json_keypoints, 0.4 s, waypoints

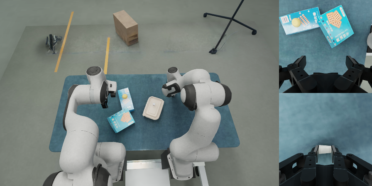R 503 -269 23, -8 -20 -98, -94 34 1, 25. L 329 251 298, -1 0 -100, -100 -1 1, 85. Camera -111 46 1215, 47 -1 -88, -3 -100 0
{"right": {"points": [512.3, -245.0, 140.4, 523.9, -276.7, 23.1, 481.5, -261.4, 23.4]}, "left": {"points": [330.2, 250.5, 417.6, 276.6, 250.3, 298.1, 381.5, 251.0, 297.1]}}

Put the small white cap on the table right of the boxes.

{"right": {"points": [513.3, -246.5, 140.5, 535.4, -281.9, 23.1, 472.4, -259.0, 23.5]}}
